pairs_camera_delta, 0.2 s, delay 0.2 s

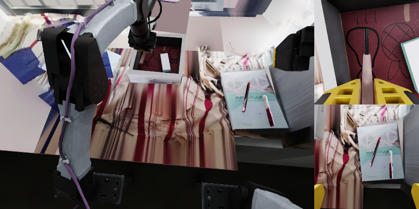R 293 -87 302, 5 -7 100, 100 4 -5, 93. L -48 -227 639, 6 14 99, 97 22 -9, 10. Camera 571, -4 -41 -91

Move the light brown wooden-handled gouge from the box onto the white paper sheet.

R: position x=+0 y=+0 z=+0 | L: position x=+4 y=-11 z=-29 rotation rx=+1.5 ry=+2.7 rz=-1.7 grip=-10
